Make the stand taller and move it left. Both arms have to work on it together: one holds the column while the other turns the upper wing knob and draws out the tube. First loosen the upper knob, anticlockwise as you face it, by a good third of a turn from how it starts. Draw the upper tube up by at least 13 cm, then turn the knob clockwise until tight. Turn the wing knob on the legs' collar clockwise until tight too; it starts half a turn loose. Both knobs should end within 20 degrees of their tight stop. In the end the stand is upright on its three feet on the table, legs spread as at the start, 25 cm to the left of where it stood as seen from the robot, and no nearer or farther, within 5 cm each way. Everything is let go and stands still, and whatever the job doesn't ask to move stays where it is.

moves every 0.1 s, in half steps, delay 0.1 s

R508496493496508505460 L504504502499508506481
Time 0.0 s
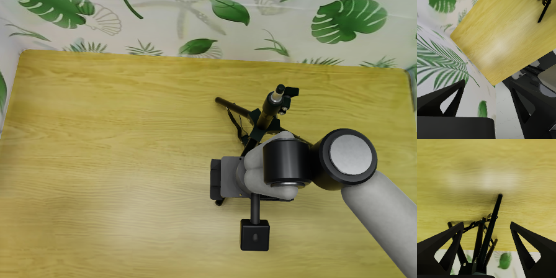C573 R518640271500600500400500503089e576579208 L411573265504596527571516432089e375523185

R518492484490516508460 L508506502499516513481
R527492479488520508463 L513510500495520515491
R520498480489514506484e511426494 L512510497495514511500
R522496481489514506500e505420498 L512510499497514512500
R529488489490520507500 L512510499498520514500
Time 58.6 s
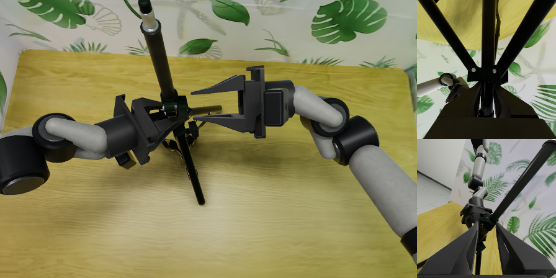C573 R495598294400497492497435576033e567583222 L488620301577541549446500584022e399541243

R496514500595504508500
R498504505596504511500
R492504503554502507500
R487508500511502505500e476542495
R489506499e489526491
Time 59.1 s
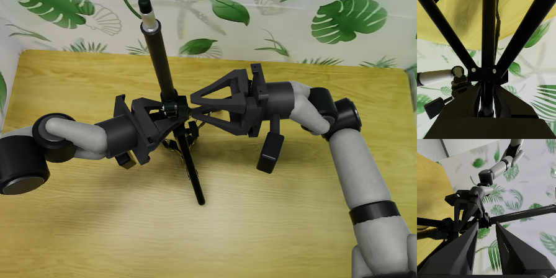C573 R494600294400496492502403525033e558600226 L488620301577541549446500584022e399541243

R492500503
R490500502
R492502503
R493502501
R497504501498502499467
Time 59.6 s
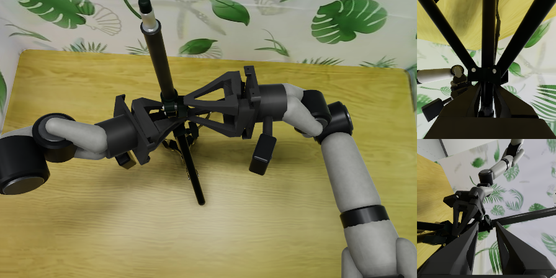C573 R491600294400495492503403525033e556604225 L488620301577541549446500584022e399541243

R501502503498502499467
R501504503501500498482
R501504503501500498488
R501502503498502499488
R501502503498502499488
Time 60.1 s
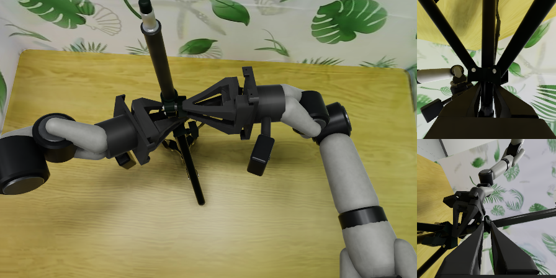C573 R491600294400495493503403525012e557604225 L488620301577542549446500584022e399541243

hold
hold
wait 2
R502502501458498496490
R502502501415496494490
R507502499399496491490 L503496497
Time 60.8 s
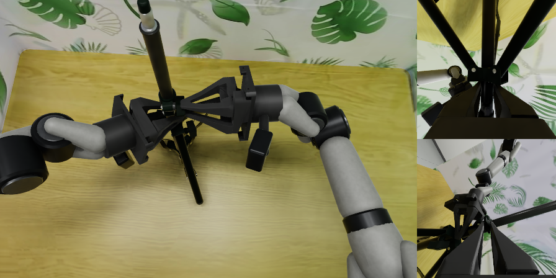C573 R490601294400494493501416555012e561598223 L487621301576543550445500584022e399541243

R509496500401496490490 L506490501
R507498499401496490490 L506492501
R506498496401494490490 L504494500
R506500496401494490490 L504494500
R504500495401494490490 L503494499
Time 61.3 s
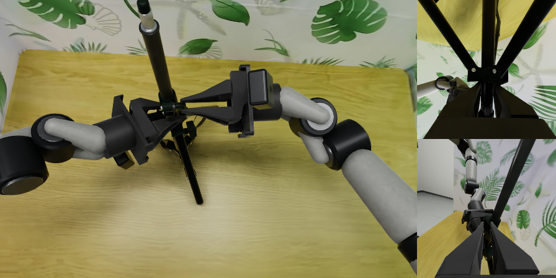C573 R490600295400495494494493600012e570577219 L487621301576542550445500584022e399541243

R504498495400494492490
R502500495400496492490
R502500495402496493490e493478515
R500500496400496494490e488490525 L498498505
R498502499399496496490 L495498506
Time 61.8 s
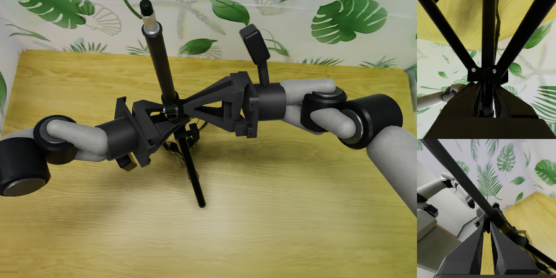C573 R492600295400497494494577564012e569566223 L489620299577542548447501585022e399541243

R496502500401496495490 L495500506
R494502499401496495490 L496500505
R495502498400494494490 L496502505
R495502498443496496522 L496502505
R492500498486496498522 L496502505
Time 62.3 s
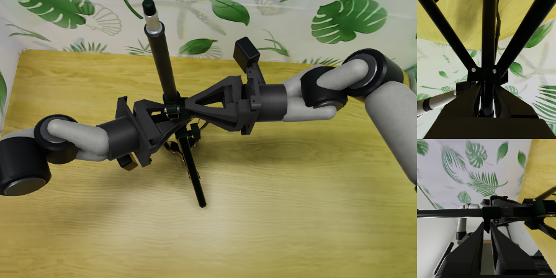C573 R492600295400496494496600491014e563566232 L489620300577541548447501585022e399541243

R495500498500498500518 L497502501
R496500500 L498508495
L499510493
L498510495
L498508495
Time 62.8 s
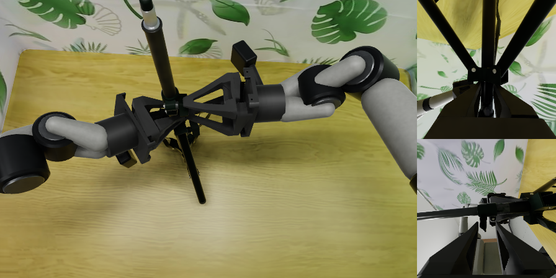C573 R491601294400497493498599488033e562566234 L489619301577541549446500584022e399541243

R504498500 L500506496
R509498500 L499506497
R513500501
R513502501
R513502500
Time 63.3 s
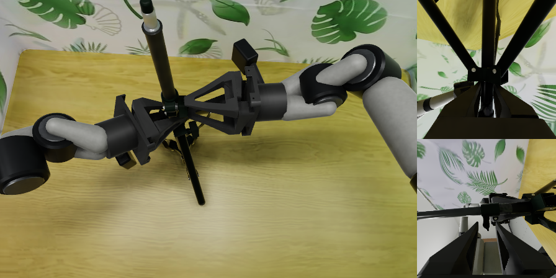C573 R492601295400496492497599489033e562566234 L488620300577541549446500584022e399541243

R513502501e500488500
R511504501e497486501
R505500502544504500500
R503496503588504505500
R509500495598504507500
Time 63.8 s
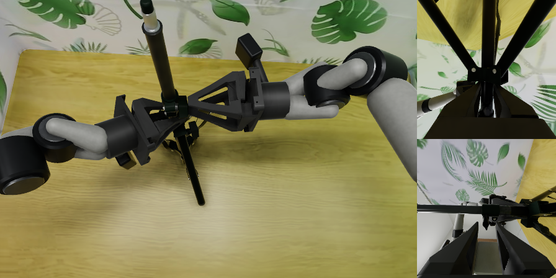C573 R492599296400496492494597522033e565566230 L488620300577541549446500584022e399541243

R512514492594506506500
R509512491596504506500
R507504494598504507500
R507506494596504506500
R504508491596504506500
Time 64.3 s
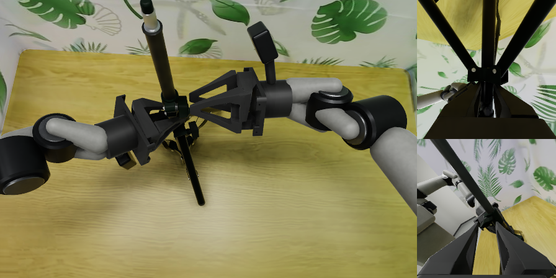C573 R494600296400496494493541591033e571570219 L488620300577541549446500584022e399541243

R502506492598502507500
R501508494596504506500e494574493
R498508499598504507500e485586500
R497512497597504509500
R496512498594504510500
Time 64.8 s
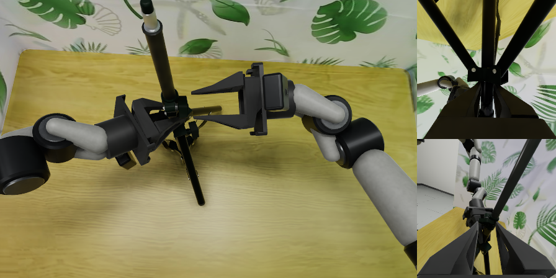C573 R495600294400497492495451587033e568586218 L488620300577541549446500584022e399541243

R497504501597504509500
R497502503599504510500
R495502502598504512500
R489502499554502507500
R485502500512500503500
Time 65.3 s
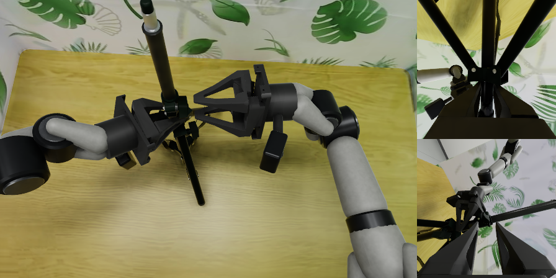C573 R494600294400495494503403526033e557604223 L488620300577541549446500584022e399541243

R490504498e485524495
R491500500e483526494
R486498496
R488500497
R492500498
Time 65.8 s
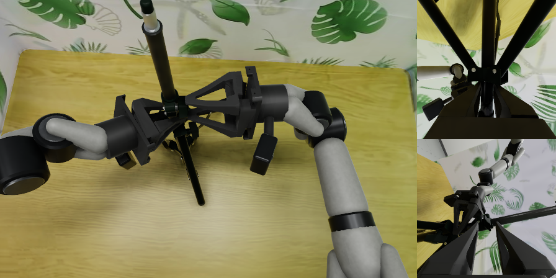C573 R492600294400495493503403526033e553609223 L488620300577541549446500584022e399541243

R496500500500500500467
R497500501500500500467
R500500500501500498482
R500500500501500498488
R500500500500500500488
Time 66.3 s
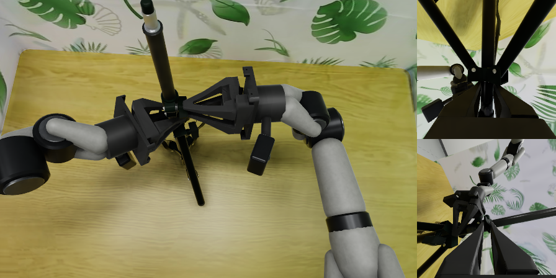C573 R491601294400495493503403526013e555608222 L488620300577542549446500584022e399541243

R500500500500500500488
R500500500460498497490
R500500500419496494490
R503502497404496494490e567444458
R506502496404496494490e562434465
R506502496444498497490
R504504495486500498490
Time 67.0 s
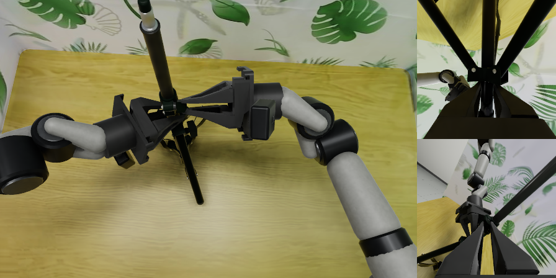C573 R491600294400495493497444583012e565599216 L488620300577542549446500584022e399541243

hold
hold
hold
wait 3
R500500500500500500520
R500500500500500500520
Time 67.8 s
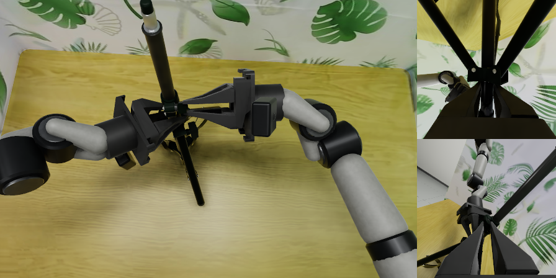C573 R491600294400495493497444582015e566598215 L488620300577542549446500584022e399541243

R500500500500500500517
hold
hold
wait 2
R513502501494500499500
R523506502487500499500
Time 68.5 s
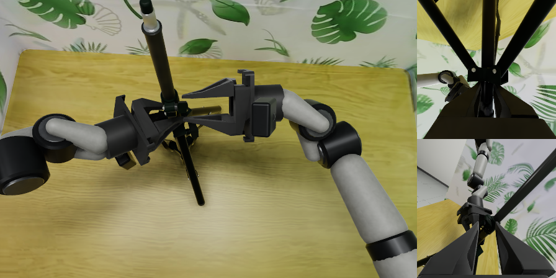C573 R492600294400495493497444583031e566597215 L488620300577541549446500584022e399541243

R530510501486500498500
R531510503486498498500
R525508503486498498500
R522516501477500496500
R521520498471498496500
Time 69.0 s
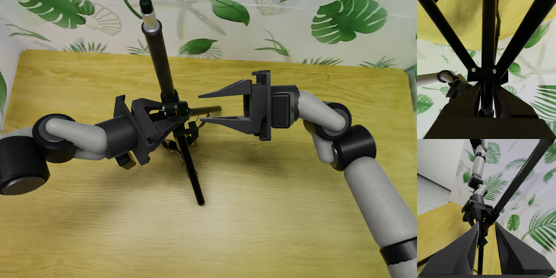C573 R498602295400495494497457590031e568594214 L488620300577541549446500584022e399541243

R514518498476498495500
R509520500473498496500 L500498500500504500490
R507524499464498497500 L500498500500508500490
R503528497460498495500 L500498500500510500490
R503528497461498493500 L498500499500510500490
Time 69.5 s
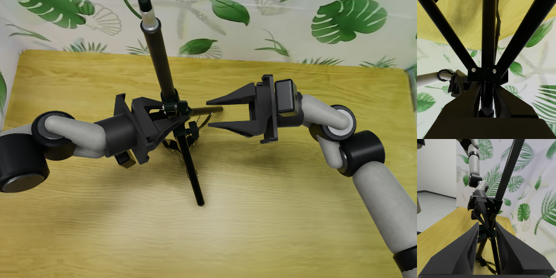C573 R500609294400497494494485599031e570590213 L488619301579541546449501586022e399541243

R501524498462498496500 L500502496500510500490
R501524498464498497500 L500504496500510500490
R501516498477498496500 L500504496500506500490
R503512499479498497500 L502504496498506499490
R503514499475498497500 L502504495499508497490
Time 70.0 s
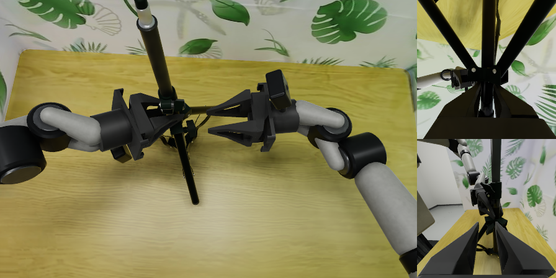C573 R500614294400499493493512599031e571587214 L488619301581540542454500589022e399541244

R501516498475498497500 L502504496501508498490
R501514498477498498500 L502506495500508500490
R501512498478498499500 L503504493498508499490
R501512498478498499500 L505502494498506499490
R501510498482498501500 L502504495498506499490
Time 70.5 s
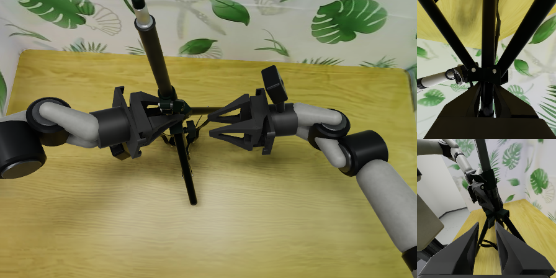C573 R501619293400500493493533594031e571585215 L488618301584539538458500591022e399542244

R498508499485498500500 L502506496
R498508499485498500500 L502506496500506500490
R497506501485498500500 L502506495
R497506501487498500500 L502502496e493512501
R496504498487498500500 L502500496499504497490e491512500
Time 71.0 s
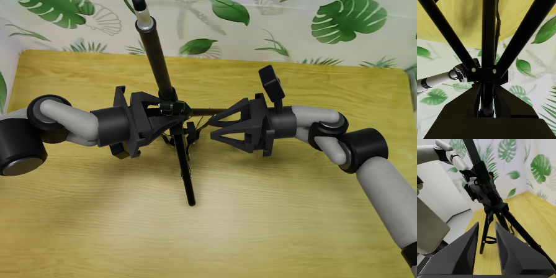C573 R501622294400501492493544589031e570585216 L489619300585539535462500592022e399543244

R496504498488500501500 L497504497
R498504499488500501500 L495506498500504500490
R500506500487498500500 L496502498
R497508501485498500500 L499498502500504500490
R496506500487498500500
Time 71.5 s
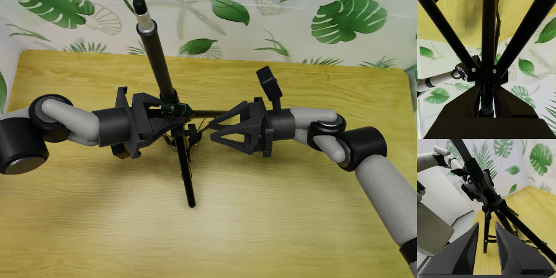C573 R501625293400501491493554584031e570585217 L489619299586539533464501593022e399544245

R496506498487498500500 L499498502500504500490
R498506499487500500500 L500500500500506500490
R497500501490500502500
hold
hold
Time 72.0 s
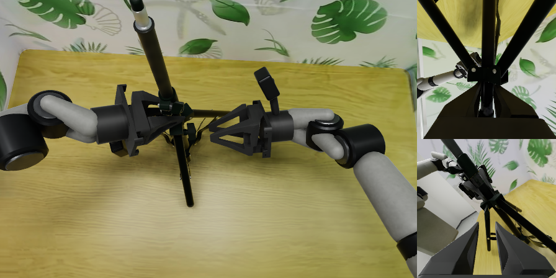C573 R501626293400501491494561579031e569585218 L489619300587539531466501594022e399544245

hold
hold
hold
hold
hold
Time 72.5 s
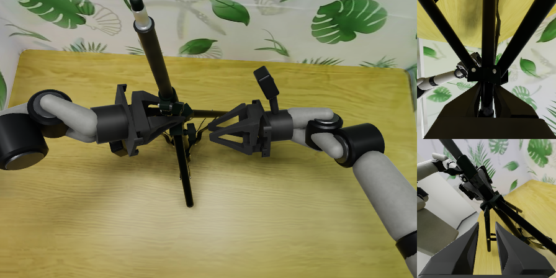C573 R500626293400500491493561579031e569585219 L489619300587539531467501594022e399544245

hold
R487500499
R477498498
R472498498
R478494499
R480496500
R479496502
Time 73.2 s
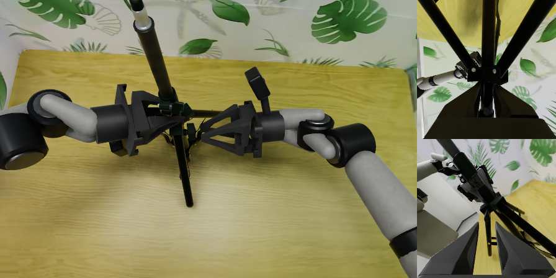C573 R496626293400500491493562578031e569586219 L489619300587539530467501594022e399544245

R476496500
R478496499
R483496499
R489498499500500500469
R495498502500500500469
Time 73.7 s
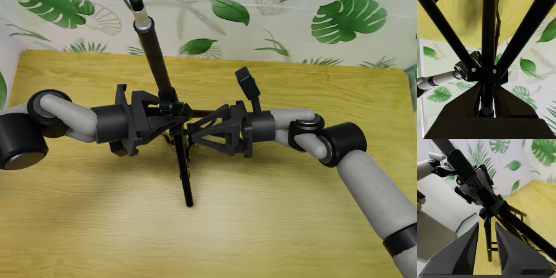C573 R492625293400500491493562578017e568587220 L488619300587539530467501594022e399544245

R496498500500500500483
R496498500500500500488
R497498501501500498488
R497498501501500498488
R496504500
R496508498
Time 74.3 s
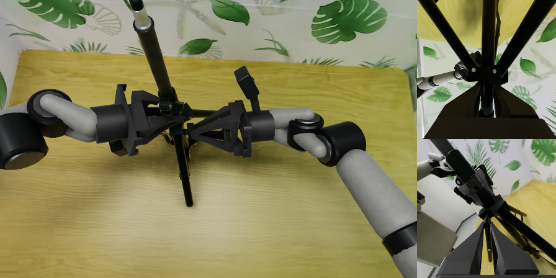C573 R492625293400500491493562578012e568587220 L488619300587539531467501594022e399544245

R498512499
R498514499
R498512499
R499514497
R499516497
R499516497
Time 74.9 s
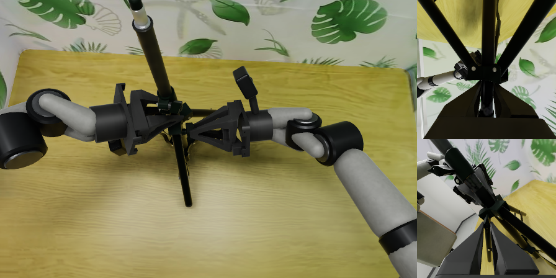C573 R492626293400500491493562578012e567587221 L488619300587539531466501594022e398544245

R499512497464500497490
R499508497428500494490
R499502497416498492490
R498494504420498492490 L499496502
R497494503420500492490
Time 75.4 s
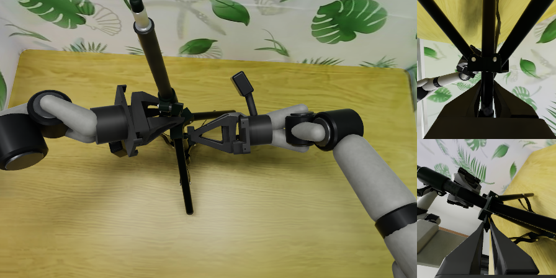C573 R492629293400501491498595532012e563585228 L488619300587539530467501594022e398544245

R497494503419500494490
R496496505417500493490
R496496505417500493490
R496496505455500497522
R496496505491498500522
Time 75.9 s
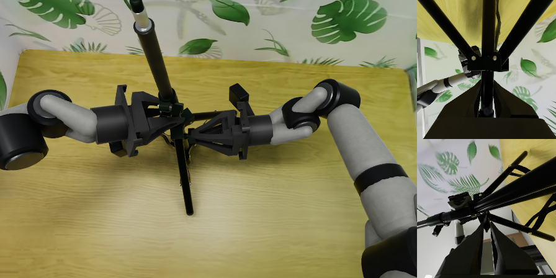C573 R492629293400500491504594465015e554583239 L488619300587539530467501594022e398544245

R499498502500500500518
Re498492504
R503504499
R506500507
R505502504
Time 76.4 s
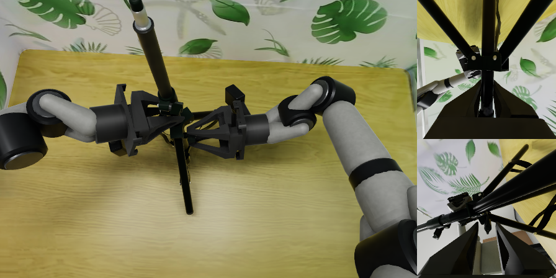C573 R491628292401499490503594465033e553583240 L488619300587539530467500594022e398544245

R508504502
R509502500
R509500500
R511504496
R511504496e498488505
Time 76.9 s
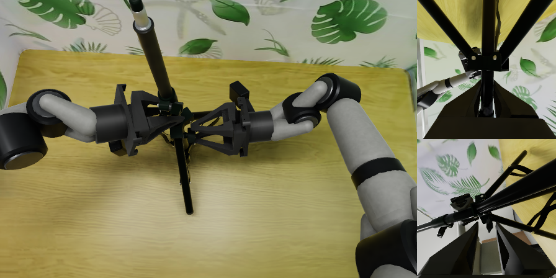C573 R493628294400500491503594466033e553583240 L488619300587539530467500594022e398544245

R507502494e497482507
R509500500
R505498502549500503500
R500500500595500508500
R507502490605500511500e561488433
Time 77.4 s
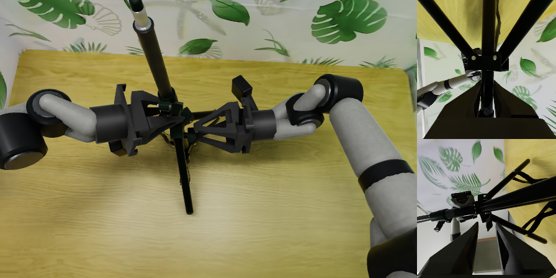C573 R493627295400500490500600501033e557582236 L488618300587539530467500594022e398544245

R512512488603500510500e551494437
R510510487604500508500
R504508486603500510500
R502508486603498510500
R501510487603498510500
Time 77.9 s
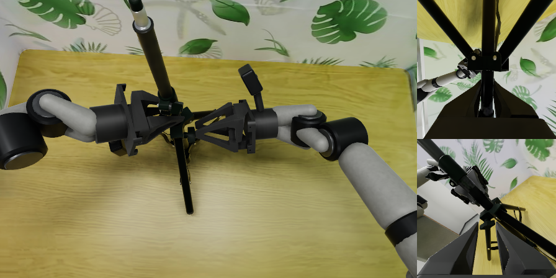C573 R495627295400500492494560580033e566584223 L488618300587539530467500594022e398544245

R498510486605498511500
R495510487604498512500
R492510490604498512500
R493512492604498512500
R491510491604498512500e428592513
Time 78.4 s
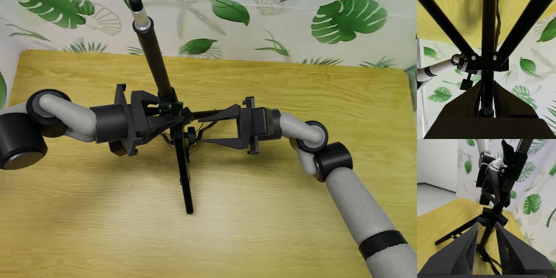C573 R496627294400501491492454588033e561601219 L488618300587539530467500594022e398544245

R487508494604498512500
R485506495559498510500
R486500502513500506500
R496494500
hold
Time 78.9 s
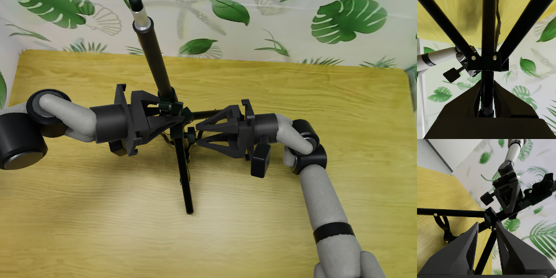C573 R495629293400499492496419559033e550613223 L488618300587539530467500594022e398544245

hold
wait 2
R495502498
R492502498
R490500498
R487500499e506486511
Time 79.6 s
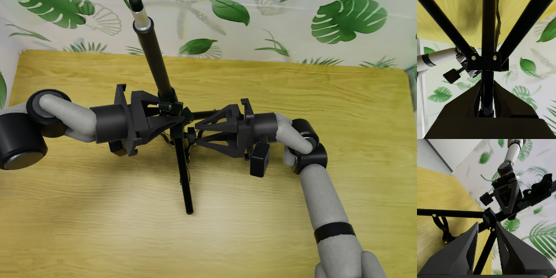C573 R494628293400500491495419559033e550612223 L488619300587539530467500594022e398544245

R487502499e506484511
R494502499
R497498503
R497502501503500499467
R499498502502500501467
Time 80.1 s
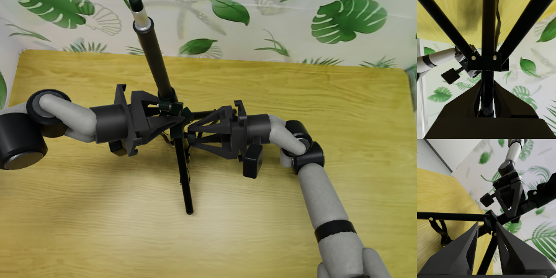C573 R492629292400500491495420560018e550611224 L488619300587539530467500594022e398544245

R500498500502500501482
R500498500502500501488
R500498500502500501488
R500498500502500501488
R500498500458500496490
R500498500413500493490
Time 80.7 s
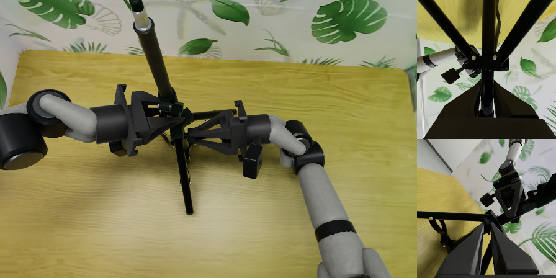C573 R491629293400499490494427568013e553608223 L488619300587539531467500594022e398544245

R503498497397500490490
R505498498398500488490
R506498501400500487490 L504498502
R504496500400500487490 L504498502
R504496500399500489490
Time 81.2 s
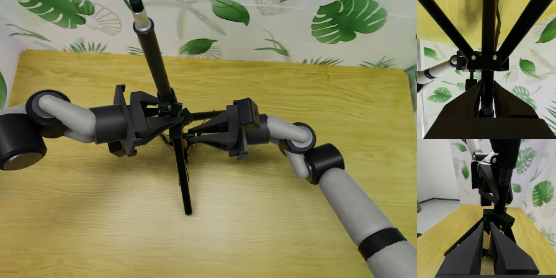C573 R491629293400499491491515598013e565592221 L488619300587539530467501594022e398544245

R503496499399498489490
R501494498399498489490
R500494500399498489490
R498496499443498494490
R496498500487498499490 L495502502
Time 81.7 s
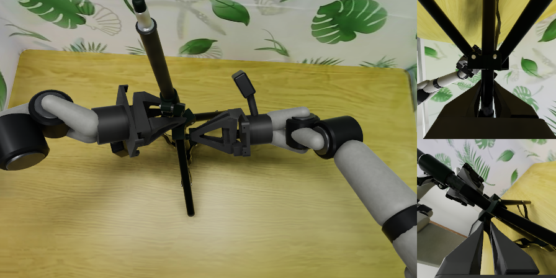C573 R492629293400501491496583556013e566581225 L489618300587538530467501594022e399544245

L496502500
R495500498
R495500498
R495500498
R495500498
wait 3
R500500500499500502524
R500500500499500502524
R500500500500500500520
R504502500
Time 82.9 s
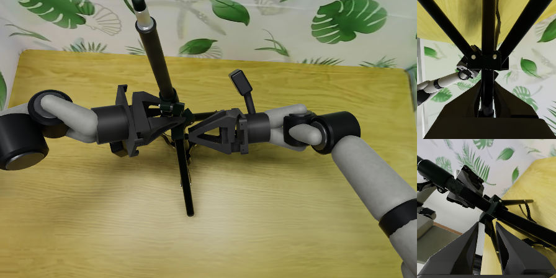C573 R491629293400500490494583556035e565581227 L489619300587539530467501594022e399544245

R504504500
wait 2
R515502500
R526500501
R533500504
R535502505
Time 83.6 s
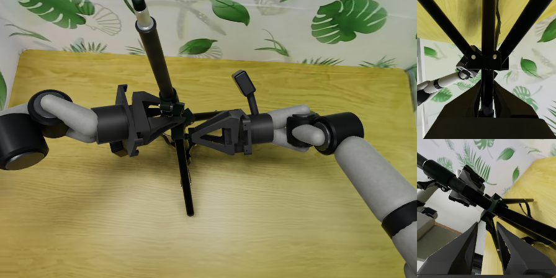C573 R494629293400499490494583555035e566580226 L489619300587539530467501594022e399544245

R530498507
R529494504504502500500
R531492503507502499500 L500496500
R534490502509500500500 L500494500
R532490502509500500500 L500494500
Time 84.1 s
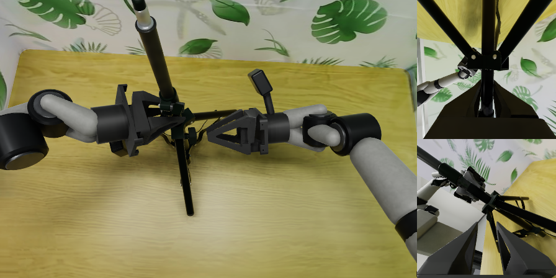C573 R501628293400499490494581558035e567578225 L489618300587539530467500594022e398544245

R531490503507500499500 L500496500
R534492502507500499500 L500496500e488504497
R525494503507502499500 L500496500e488506497
R523492502507502499500 L500494500501496498490
R525490498509500500500 L496498498498492499490
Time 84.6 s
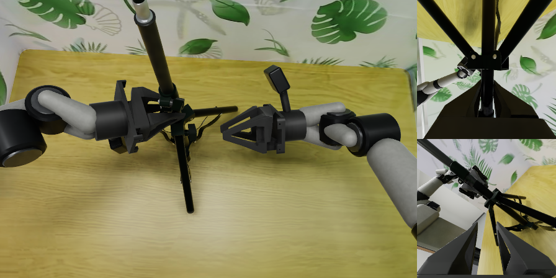C573 R507626293400500491494578562035e568576223 L489616301587538531466500594022e397544244

R529486500513500501500 L497496501498488499490
R529486498511500501500 L496494505500488500490
R528488495511500501500 L495490506500488500490
R528488497511500501500 L495492506500488500490
R528486497511500501500 L496492505500488500490
